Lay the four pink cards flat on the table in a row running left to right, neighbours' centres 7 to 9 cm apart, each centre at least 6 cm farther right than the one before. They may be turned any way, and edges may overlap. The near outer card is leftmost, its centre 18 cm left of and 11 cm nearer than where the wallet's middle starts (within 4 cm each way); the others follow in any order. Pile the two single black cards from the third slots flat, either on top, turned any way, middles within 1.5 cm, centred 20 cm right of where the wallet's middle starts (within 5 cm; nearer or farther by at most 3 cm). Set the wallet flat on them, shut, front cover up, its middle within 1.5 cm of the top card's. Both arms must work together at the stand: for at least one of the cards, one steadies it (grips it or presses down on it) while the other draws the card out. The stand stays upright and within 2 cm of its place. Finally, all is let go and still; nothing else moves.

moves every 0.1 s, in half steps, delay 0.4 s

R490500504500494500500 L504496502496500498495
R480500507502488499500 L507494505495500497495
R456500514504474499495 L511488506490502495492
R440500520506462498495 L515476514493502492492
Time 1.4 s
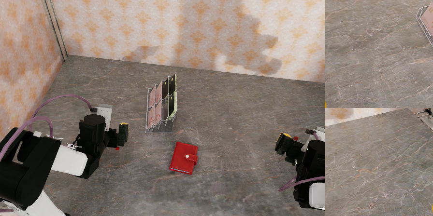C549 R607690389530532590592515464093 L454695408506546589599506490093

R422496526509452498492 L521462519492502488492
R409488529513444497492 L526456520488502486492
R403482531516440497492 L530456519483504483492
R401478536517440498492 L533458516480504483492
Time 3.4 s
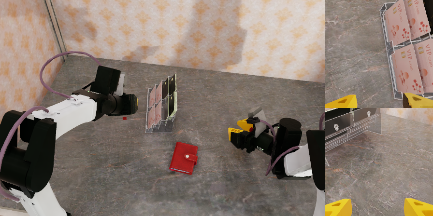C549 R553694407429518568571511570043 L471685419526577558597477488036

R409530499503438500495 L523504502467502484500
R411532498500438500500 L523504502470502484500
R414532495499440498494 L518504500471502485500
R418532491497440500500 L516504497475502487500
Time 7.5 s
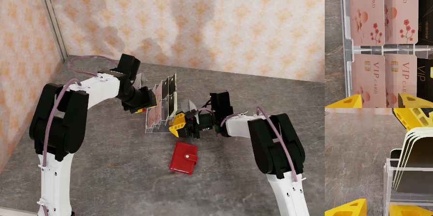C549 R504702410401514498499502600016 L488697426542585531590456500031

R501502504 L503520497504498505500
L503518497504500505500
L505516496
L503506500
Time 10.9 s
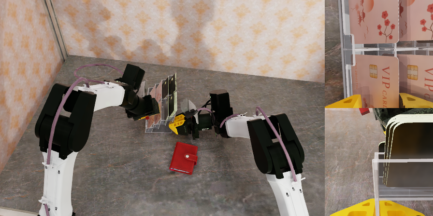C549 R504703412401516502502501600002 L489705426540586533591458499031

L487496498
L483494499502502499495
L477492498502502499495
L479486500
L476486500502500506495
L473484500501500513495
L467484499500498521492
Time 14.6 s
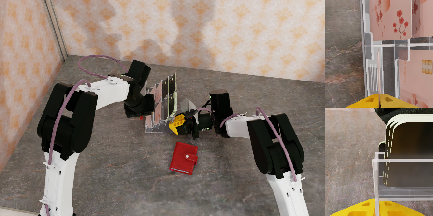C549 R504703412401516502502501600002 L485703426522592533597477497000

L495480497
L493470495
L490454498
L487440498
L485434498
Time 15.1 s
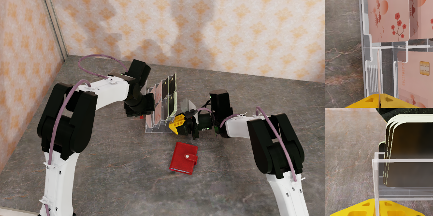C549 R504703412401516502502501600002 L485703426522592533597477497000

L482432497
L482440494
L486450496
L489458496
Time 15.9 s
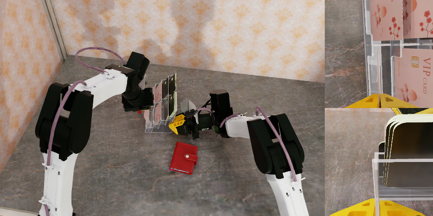C549 R504703412401516502502501600002 L484697425521593530598479498001

L497474503
L500490500
L502504499
L502512499
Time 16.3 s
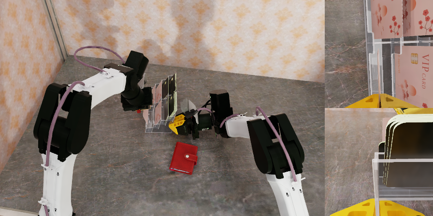C549 R504703412401516502502501600002 L483694425521592532598478497001

L500510500
L500510500
L500510500
L500510500
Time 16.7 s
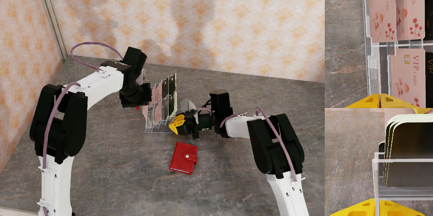C549 R504703412401516502502501600002 L483691425522591534597478497001

L502510499
L502510499
L502510499
L493502485
L484496472
L470482441498502494500
L463456424501504486500
L463444408505510472500
L472448400506514461500
L480470395503520455500
L492484396502524451500
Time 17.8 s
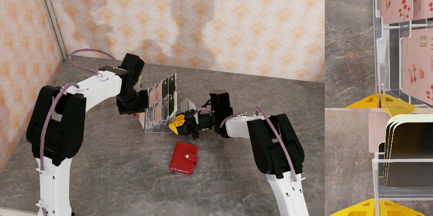C549 R504703412401516502502501600002 L478694416521594528598478499001

L499488398502526448500
L500488399504526446500
L501486398505528445500
L500488397507528444500
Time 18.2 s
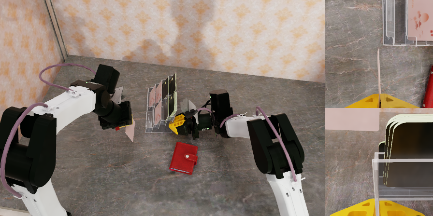C549 R504703412401516502502501600002 L470691398539589525592461499001

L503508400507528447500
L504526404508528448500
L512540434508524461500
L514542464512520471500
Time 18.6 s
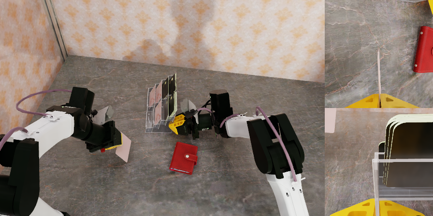C549 R504703412401516502502501600002 L466693381560578519580440496001

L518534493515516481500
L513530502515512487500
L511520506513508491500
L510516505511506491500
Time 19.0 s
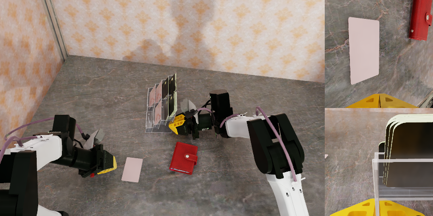C549 R504703412401516502502501600002 L465701368574566513567426493000

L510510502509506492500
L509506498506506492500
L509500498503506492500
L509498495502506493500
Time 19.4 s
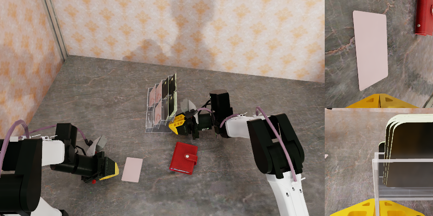C549 R504703412401516502502501600002 L465707369576564514565425489000

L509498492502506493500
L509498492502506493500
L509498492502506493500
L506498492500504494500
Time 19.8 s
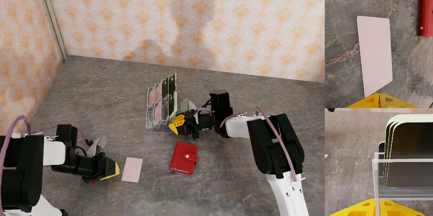C549 R504703412401516502502501600002 L465708369576563515565425487000

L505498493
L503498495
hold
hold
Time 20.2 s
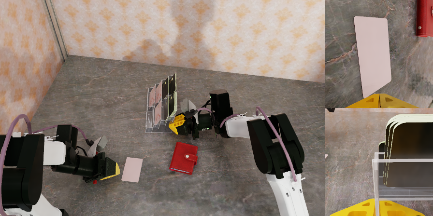C549 R504703412401516502502501600002 L466708369577562514563424486000

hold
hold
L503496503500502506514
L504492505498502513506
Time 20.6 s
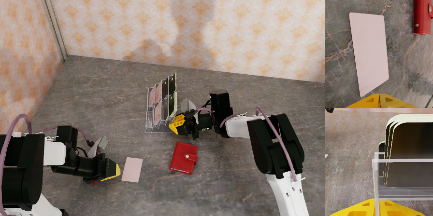C549 R504703412401516502502501600002 L466708368578561513562423485000

L508484509497504527500
L510474518497504540500
L508466525495502549506
L501468523492498555506
L496478517486494560507
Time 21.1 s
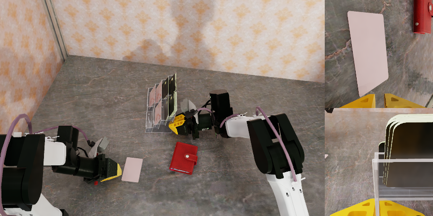C549 R504703412401516502502501600002 L467708368577563511564425484002

L492482512486494563500
L491490511485494566500
L487502509485492566500
L482520507485492568500
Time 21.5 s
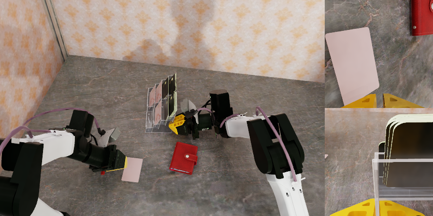C549 R504703412401516502502501600002 L472701372563577508576440476008

L480526507487492570500
L479524513491492569500
L480520517494494569500
L478530517496492559500
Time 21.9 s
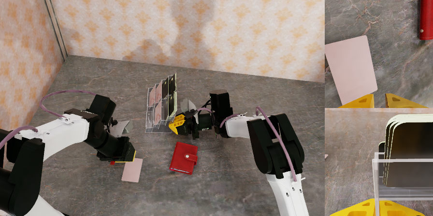C549 R504703412401516502502501600002 L475699375542591504588460474010

L475538514496492551500
L470540508498492544500
L474532510500492537500
L479514513504492529500
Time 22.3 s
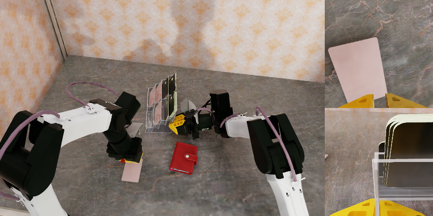C549 R504703412401516502502501600002 L477703377517598499595483472010

L482508513506492522500
L483508514506492516500
L485512513505494515500
L486518512505494515500
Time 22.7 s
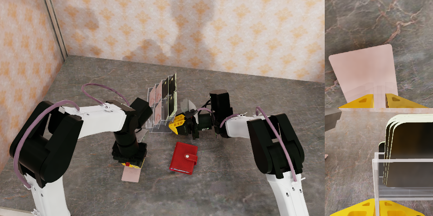C549 R504703412401516502502501600002 L476710376504600495596494473010

L486520512506494513500
L486520512506494513500
L487518509506494513500
L484514506505494515500
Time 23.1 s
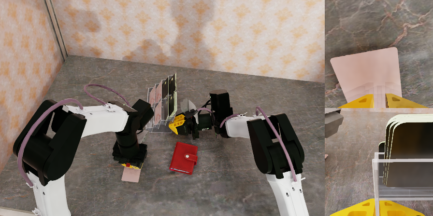C549 R504703412401516502502501600002 L476711376503600495596496473010

L484510506505494515500
L483508504505494515500
L483508504503494513500
L483508504503494513500
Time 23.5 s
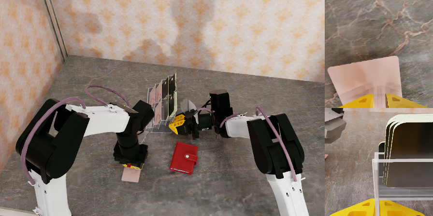C549 R504703412401516502502501600002 L476713377503600496596496473010

L484508503503496513500
L489506502502496509500
L493502501502498506500
L493502501
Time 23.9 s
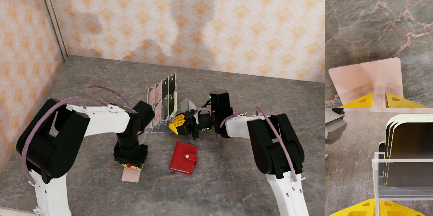C549 R504703412401516502502501600002 L475713378501600497597498474010

L494502500
hold
hold
hold
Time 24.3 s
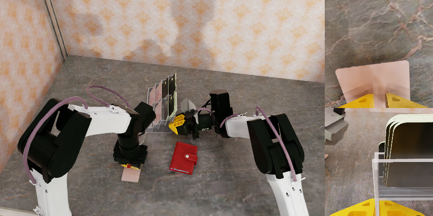C549 R504703412401516502502501600002 L474713378498600499597502476010

L493502492
L488500486
L483502480
L478500474
L475500468494500502500
L471502464493502504500
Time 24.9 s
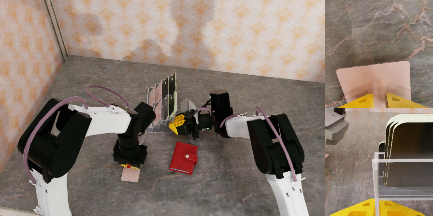C549 R504703412401516502502501600002 L474714378498600499597502476010

L471502464493502504500
L469502461493502504500
L470502462491502505500
L471500464491502505500
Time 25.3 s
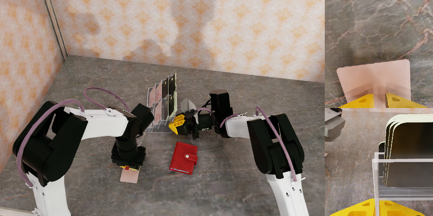C549 R504703412401516502502501600002 L473714377499600502597502476010

L472500468490502504500
L471500467490502504500
L470500465490502504500
L471500467490502504500
